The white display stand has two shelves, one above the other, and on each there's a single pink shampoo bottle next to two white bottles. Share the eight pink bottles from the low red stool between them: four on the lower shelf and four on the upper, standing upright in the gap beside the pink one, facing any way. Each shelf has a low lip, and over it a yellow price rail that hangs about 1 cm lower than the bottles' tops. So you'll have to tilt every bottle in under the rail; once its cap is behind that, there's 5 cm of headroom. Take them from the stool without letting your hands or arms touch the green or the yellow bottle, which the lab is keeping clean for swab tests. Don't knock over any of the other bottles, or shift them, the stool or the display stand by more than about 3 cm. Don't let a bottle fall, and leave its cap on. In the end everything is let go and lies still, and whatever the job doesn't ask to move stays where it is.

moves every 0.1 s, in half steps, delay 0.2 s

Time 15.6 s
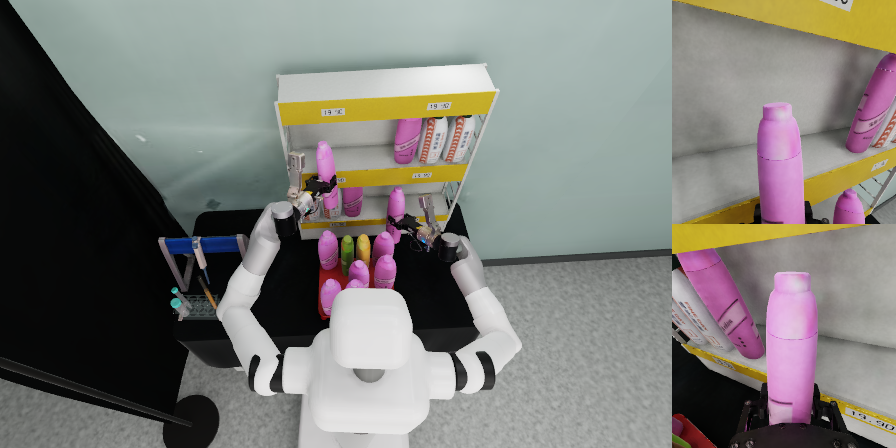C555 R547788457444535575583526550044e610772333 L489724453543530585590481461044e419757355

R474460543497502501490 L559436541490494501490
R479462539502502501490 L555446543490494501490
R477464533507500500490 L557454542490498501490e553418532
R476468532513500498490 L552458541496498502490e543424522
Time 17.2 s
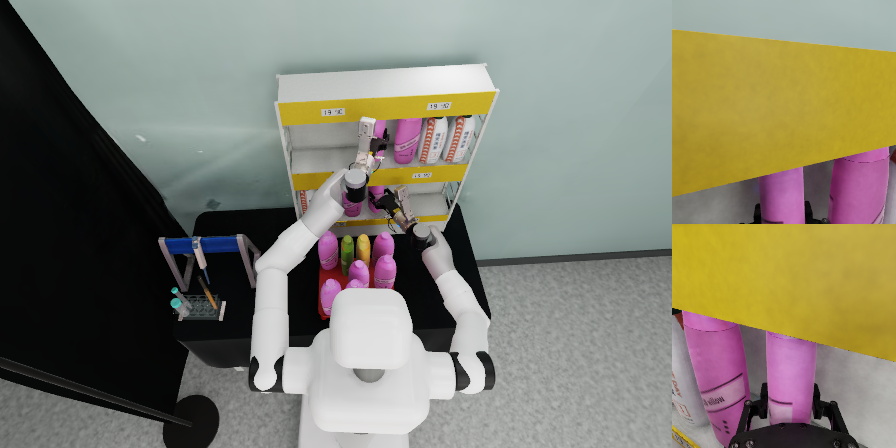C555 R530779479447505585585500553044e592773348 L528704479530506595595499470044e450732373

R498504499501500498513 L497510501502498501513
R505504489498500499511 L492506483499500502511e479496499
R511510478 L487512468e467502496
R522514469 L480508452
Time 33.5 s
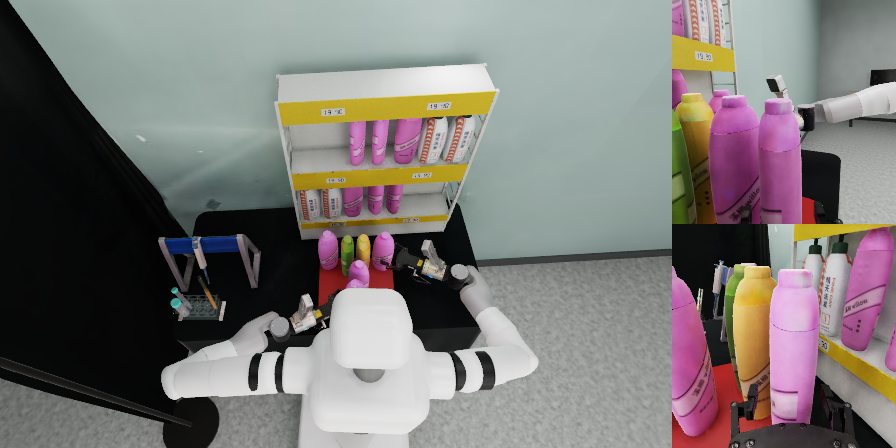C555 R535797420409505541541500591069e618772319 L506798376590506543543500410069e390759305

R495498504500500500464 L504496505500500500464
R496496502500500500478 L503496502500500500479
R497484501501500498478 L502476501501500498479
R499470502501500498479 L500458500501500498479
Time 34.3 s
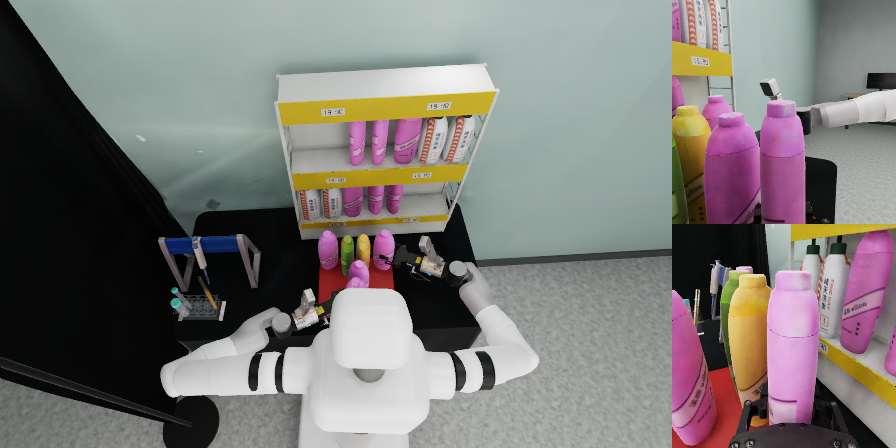C555 R534795421409508541542502591044e619772320 L508792376591506541541498409044e390757306

R572468574487526494490 L542350507491518480490
R573482587481532493490 L543350517488514481490
R572486586479534492490 L545348534490508482490
R569482582480534495490 L546350544491502485490
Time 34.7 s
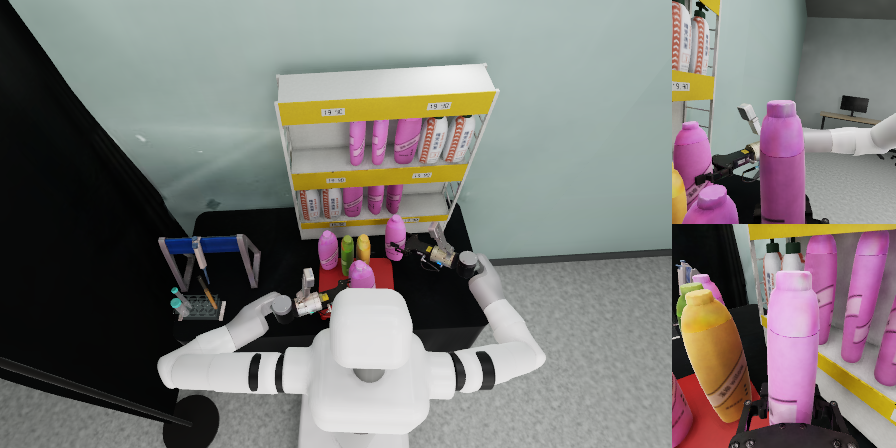C555 R547791433417517553555509583044e622767322 L516766375596499528528482406044e389754312

R550480564488526497490 L535356566489492491490
R533480546494518499490 L526360577490484494490
R511482523499508502490 L503374595494476499490e549518581
R502480513 L485386606493474503490e547502580
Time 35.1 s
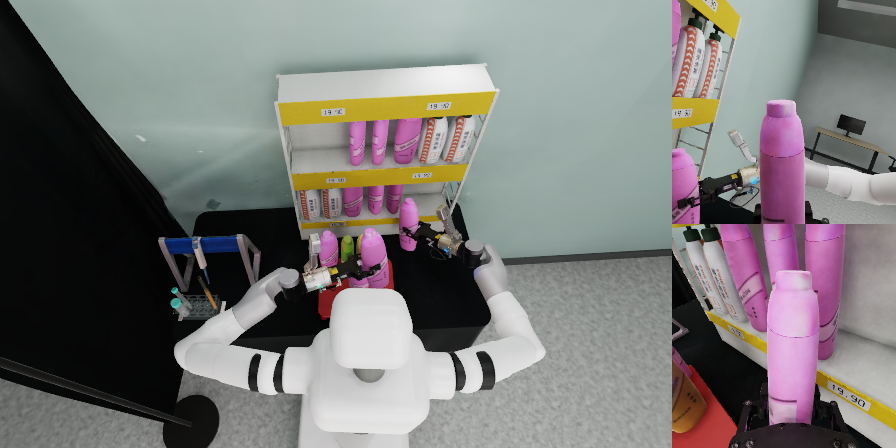C555 R560791446430530565571516569044e622765325 L523744384595497530527469409044e394759322

R496482507 L463408618494470506490
R497482505 L451422622495470509490
R497482505 L440442625493470512490
R497482505 L437448626493470512490
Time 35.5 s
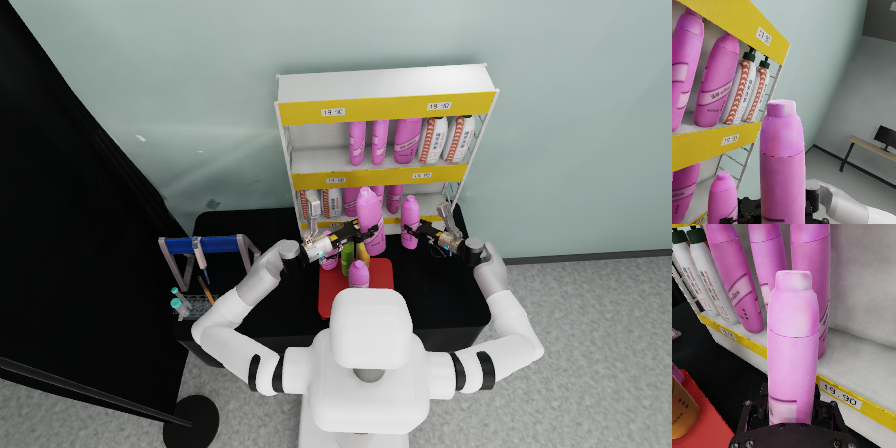C555 R561791448433531567574517565044e621765326 L519726409586507550549463421044e403759339

R498486503 L436454623491468511490
R497492501 L440458618489470510490
R497496501 L455462589491478506490
L466466566495484504490
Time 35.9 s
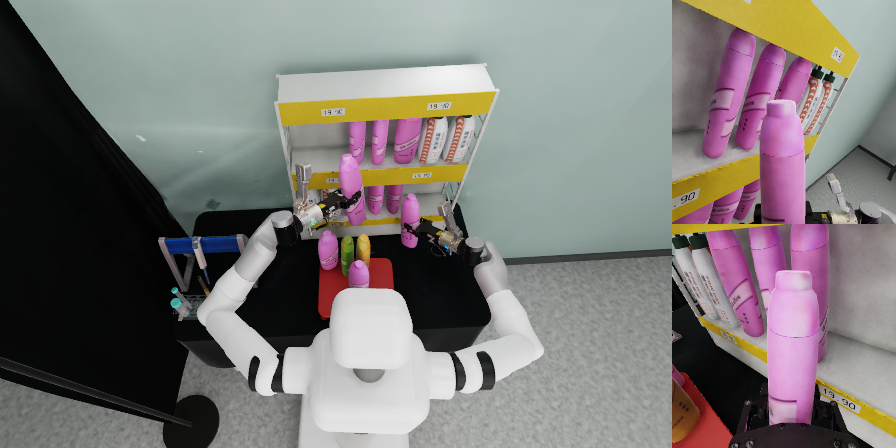C555 R561790449433530568573517566044e621765326 L506720435572521567569463438044e408752349

L488476530499494502490
L498480508
L504484498
L502486497
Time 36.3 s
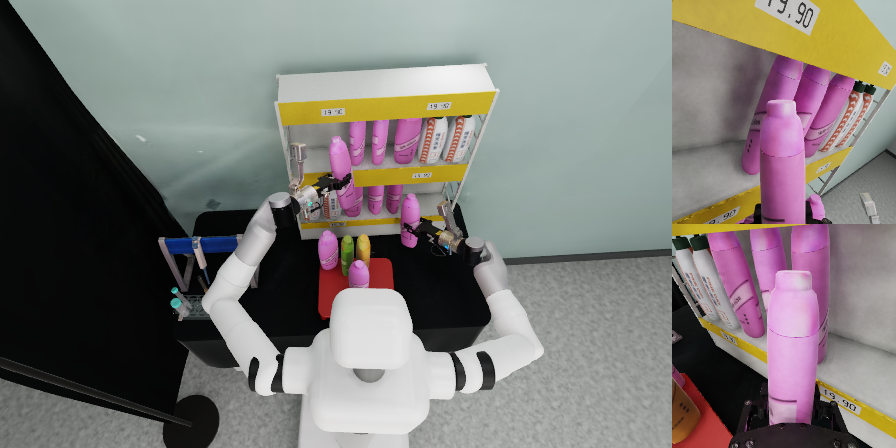C555 R561789449433530568573517566044e621765326 L500718446564527572576463446044e411747355

L501486498
L501486498
L501486498
L500490500
L500494500
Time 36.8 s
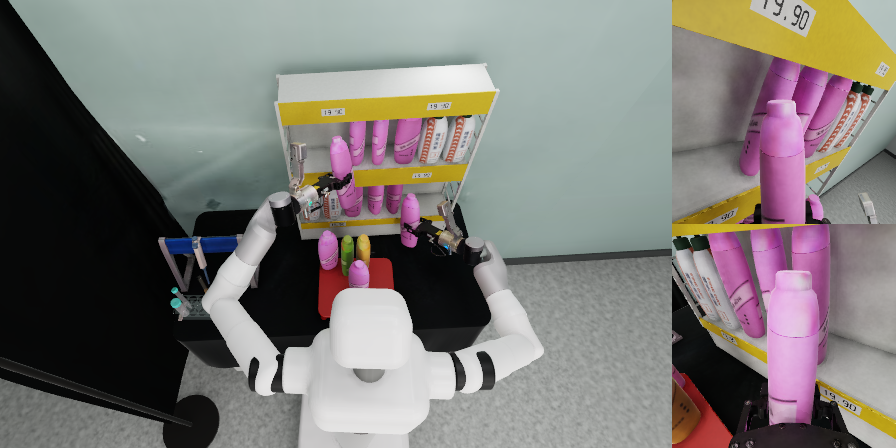C555 R561789449432530568573517566044e621765326 L500717446564527572576463446044e411746355

hold
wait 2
R513498517493506500490 L489494519497494501490
R528498534488512500490 L476490539495488504490
R538486556487518499490 L466484559493484507490
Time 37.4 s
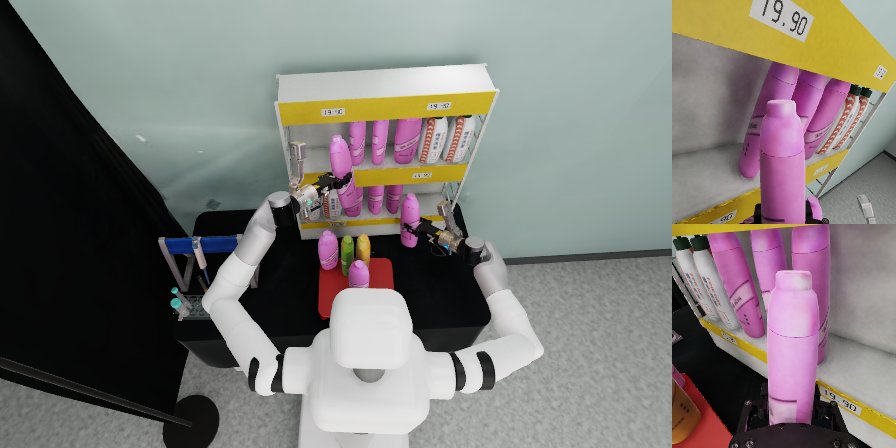C555 R561789449433530568574518565044e621765327 L500716446564526572576463446044e412745356

R541476567485522498490 L464476570490482508490
R531458568488522500490 L467462569493482507490
R523452561491520499490 L473452563496484507490
R514452553500518500490 L480456551502484508490
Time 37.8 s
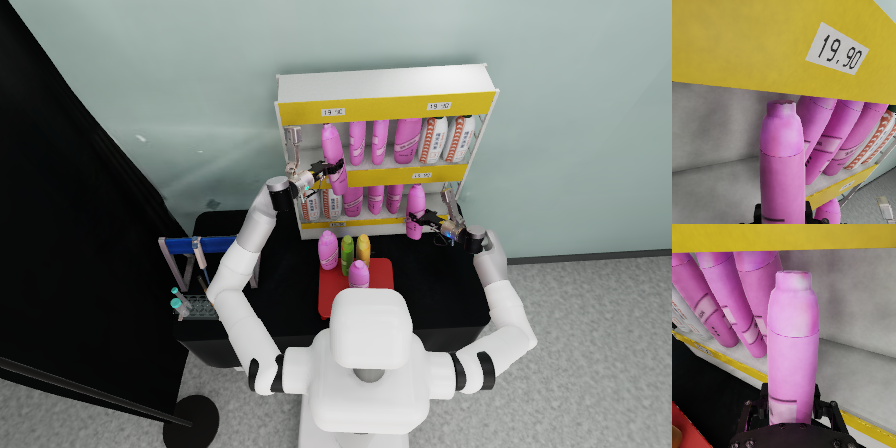C555 R568786460442538572582523553044e618764334 L493712458554533578583464458044e416740361

R510454548507516500490 L486462543508486510490
R505462545515514498490 L493472538517486510490e507472507
R505464545523514497490 L493476538522486511490e504480505
R500480535525512497490 L498484534524486515490
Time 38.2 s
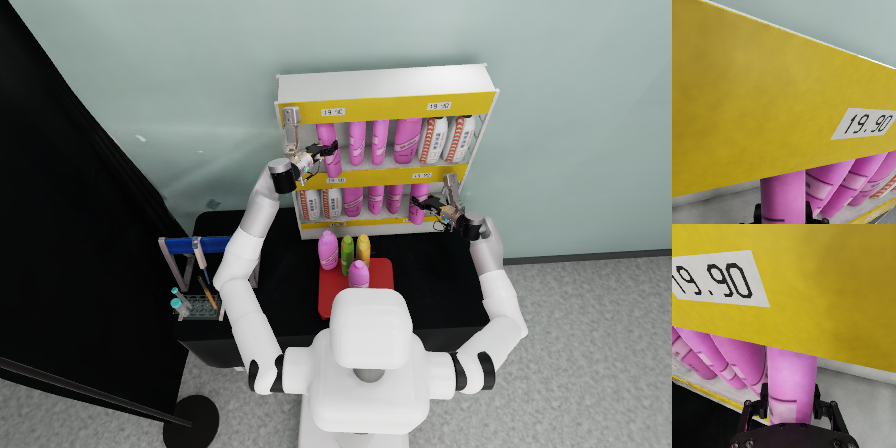C555 R570777471452537580588522543044e614763340 L489703469543532584589470466044e422732365

R498496527526510495490 L501486533526486516490
R490522517526510492490 L514506523526488518490
R484536514528512493490 L520520517526488518490
R479552508523510493490 L524544510523490516490
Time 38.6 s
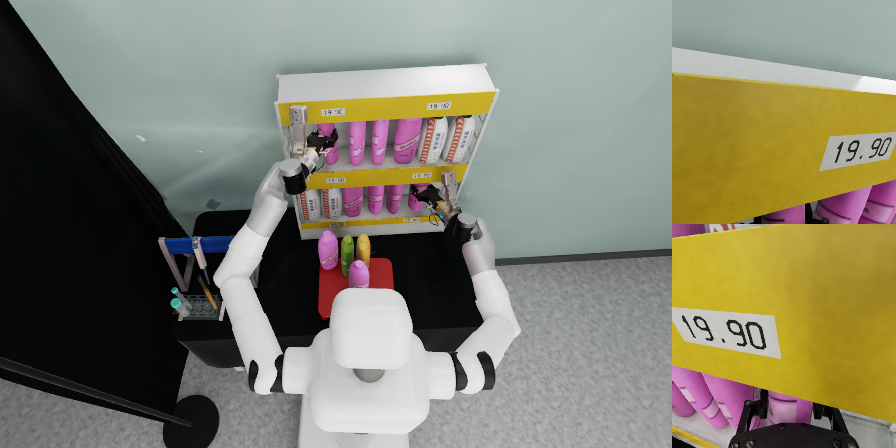C555 R570771478459522588591513539044e611765341 L488699475533521592594482471044e423730366

R481560505519510493490 L524556507520492517490
R490554501510506495490 L513554506510494511490
R497548498 L506546501
R503526499499500497514 L500522500501498503514
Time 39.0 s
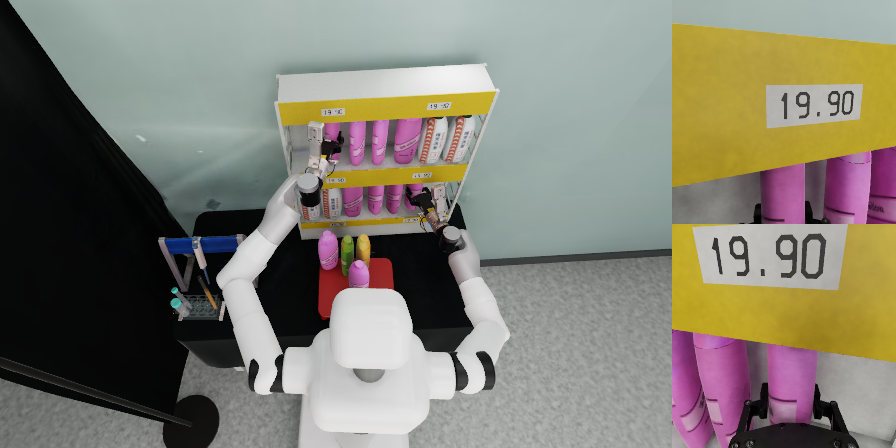C555 R567778480467505594594501533044e605772340 L492704478524506597597499477044e424735366

R501512498498500499513 L499510502501500503513
R504506486498500499511 L491504485501498503511
R510514473 L487510468
R517522461 L485516451
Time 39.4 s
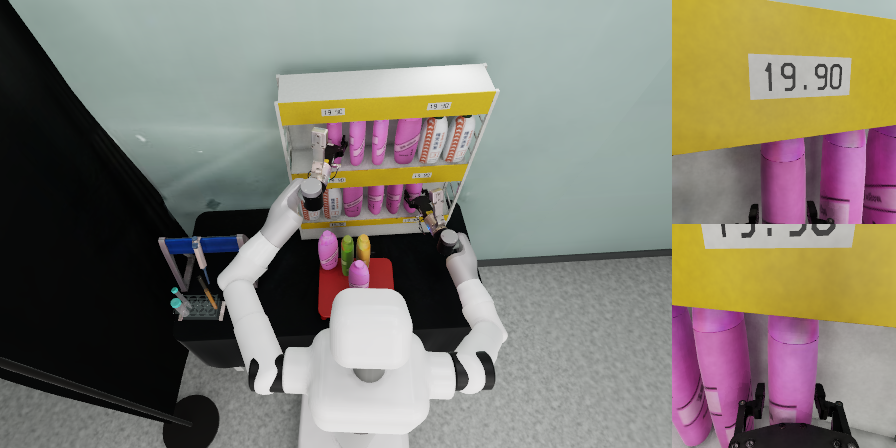C555 R566779480467504594594500533055e604773339 L493707477523504597597500477055e423737365

R517522454 L484520446497502501500
R512524446497498498500 L480540445497510501500
R508524441 L474560447500516500500
R493532428497490498500 L463598442498526499509e416546416
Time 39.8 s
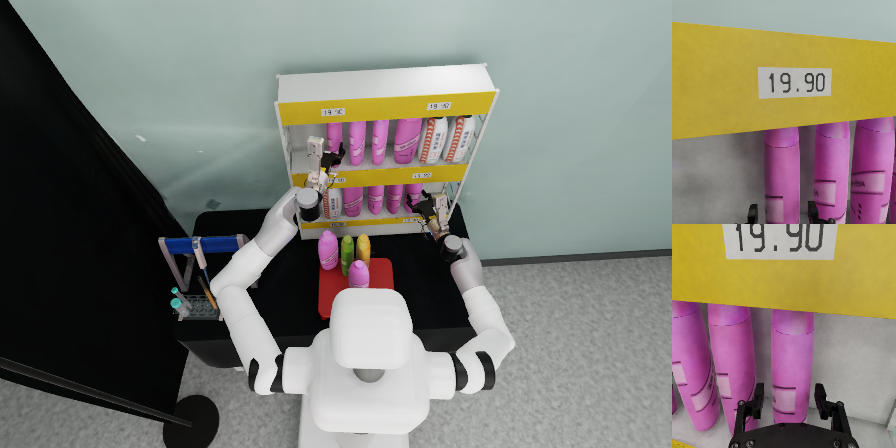C555 R569779473467503594594500533056e608774333 L491706467525503597597499475056e416740360

R475536414497484498500 L460626435498536499509e405542390
R462544404497480498500 L450640439496534500510
R451544397497476498500 L450640439496534500506
R448546393497476498500 L450640436496534502500
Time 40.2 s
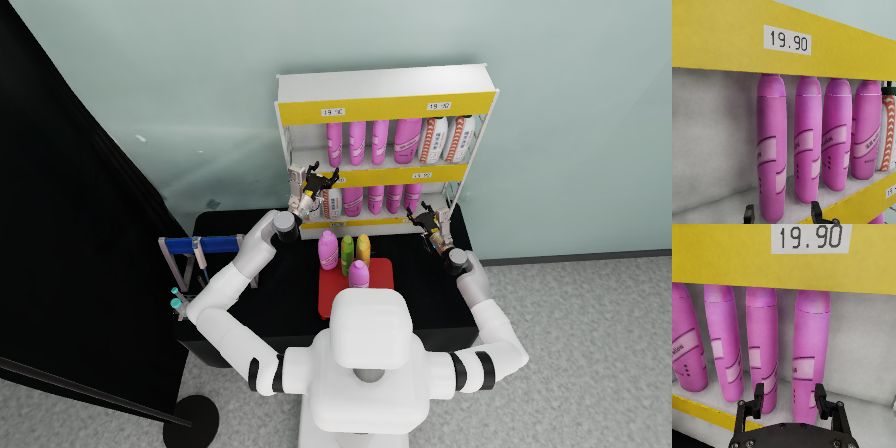C555 R565781459459502591591500541056e615774322 L486721454547499588588497453065e401746345

R448544393497476498500 L446648434495534504500
R447546395497476498500 L446648432493532503500
R447544395497476498500 L444644431492530505500
R448544393495476497500 L453622443492522505500
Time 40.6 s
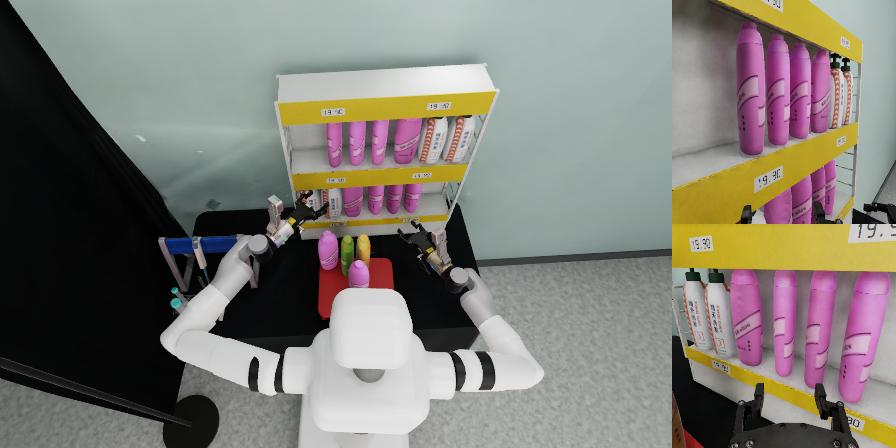C555 R556785441446501584584500554056e620773311 L480740442567496574574497433069e390745328

R446544392495476497500 L461602457492514505500
R448542390495476497500 L474590463494512506500
R449542389493474496500 L476586467494510506500
R451540388494474494500 L480590464494510506500
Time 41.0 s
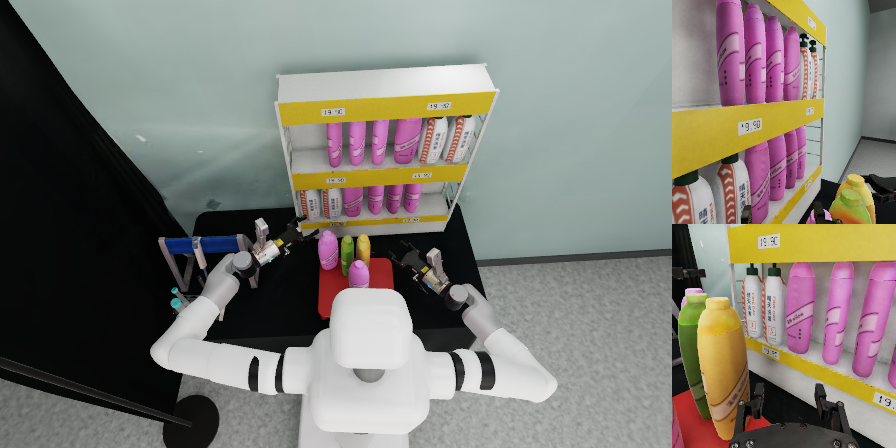C555 R544789418431500573573500569056e625768302 L471762429581498559559498419069e387744320

R451538388494476494500 L483596463494510506500
R455534393494478494500 L486616458494512506500e512536496
R459532398494478494500 L486632454495514509500e517548499
R473526422496484495500 L488616462494510506500
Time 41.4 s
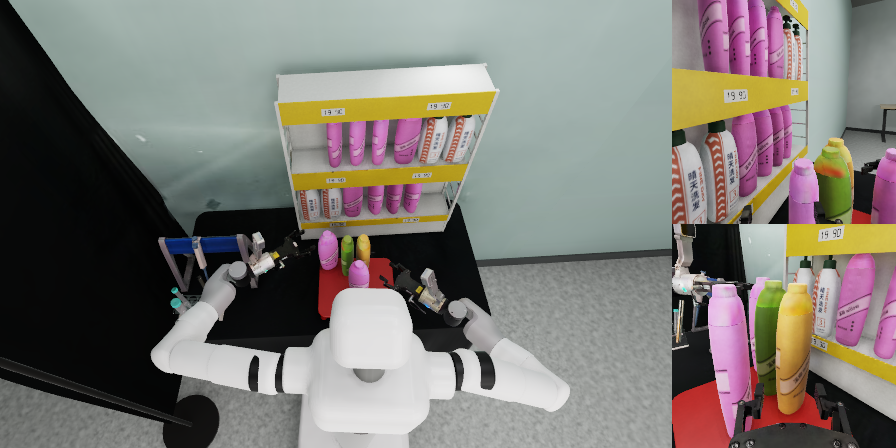C555 R535793400421501561561499579056e628764297 L468774423585500553553499415069e387745319

R482522442495488497500 L491588473495506504500
R492520467495494497500 L496552483495502504500
R498518485496498495500 L496530491
R500516493 L499516494
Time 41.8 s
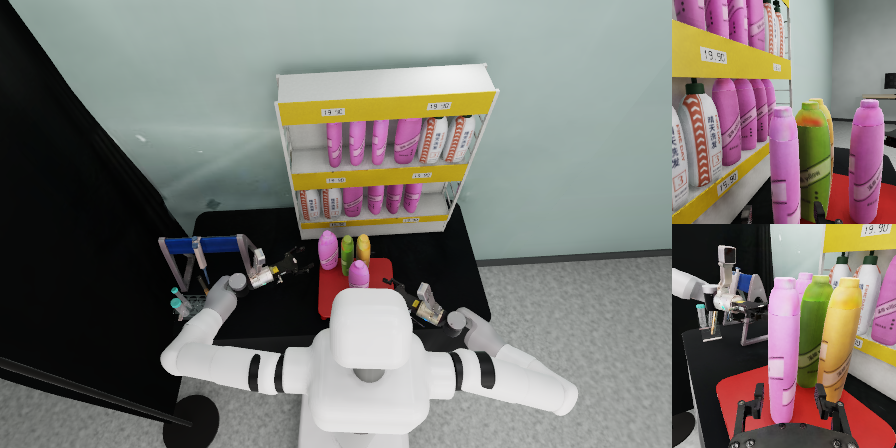C555 R528795384414503551551499586056e630760294 L466794416589503546546501411069e390753319

R500516493 L497516493
R501516494 L497516493
R501516494 L498516496
R502512497 L498510496
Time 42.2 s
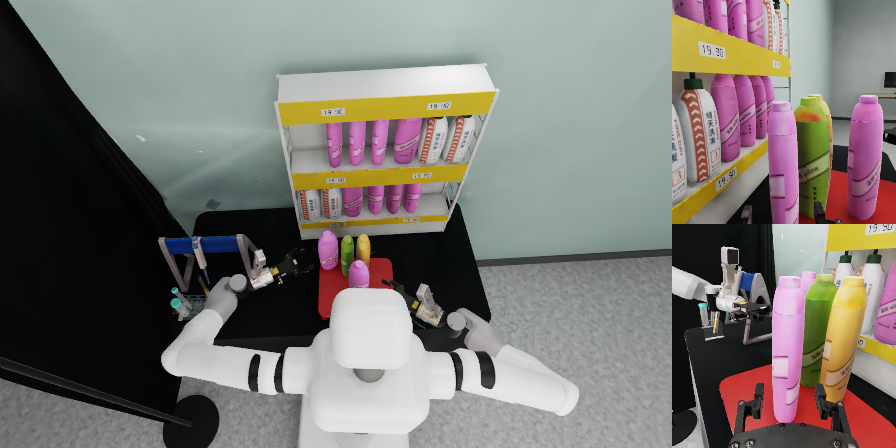C555 R528795384414503551551499586056e631759294 L467795416589504546546501411069e390754319

R502508497 L498506499
R501506498 L498504499
R500504500
hold
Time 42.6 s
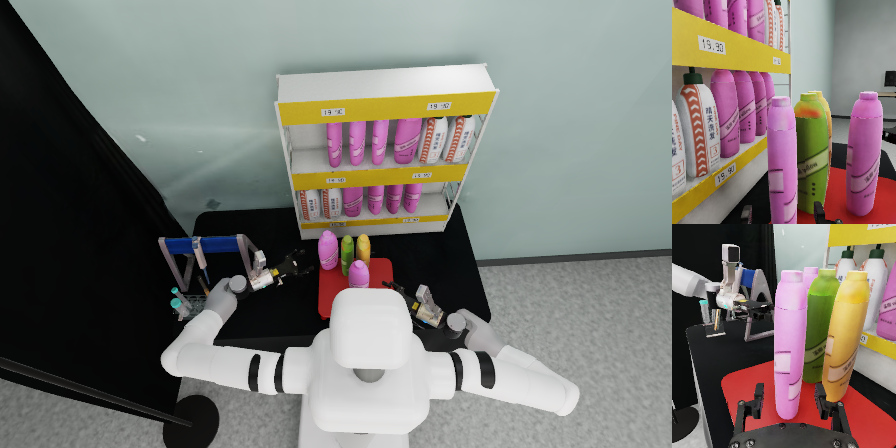C555 R528796383414505551551499586056e631759294 L466797415589505546546500411069e390754319

hold
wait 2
R487500511 L517500506
R471500520 L534500514
R450498532501498503500 L558496524
